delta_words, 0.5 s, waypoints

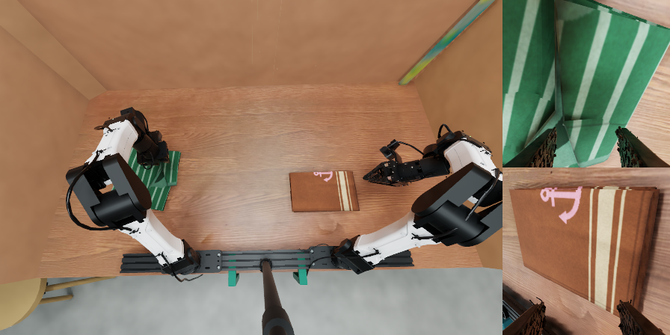R 394 670 194, -63 78 2, 78 63 1, 40. L -356 719 280, 1 100 -5, 97 0 25, 40. Camera 782, -1 94 34, 100 2 0

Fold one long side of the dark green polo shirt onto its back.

R left 134 up 35 away 10 tipaway 1 cw 7 tipright 5 open 3 L right 8 up 16 near 46 tipaway 1 ccw 6 tipleft 1 open 1
